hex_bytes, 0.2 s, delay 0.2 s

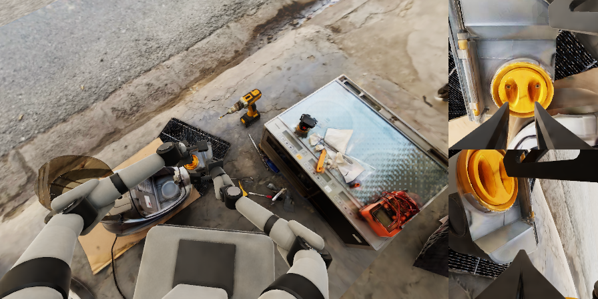R -128 806 291, -47 47 74, 5 -83 56, 0. L -214 801 297, 6 100 7, 28 5 -96, 24. Camera 956, -6 92 39, 100 7 0

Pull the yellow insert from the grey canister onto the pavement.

8067F88117FD8037F7FFF80380B829800800800BB7
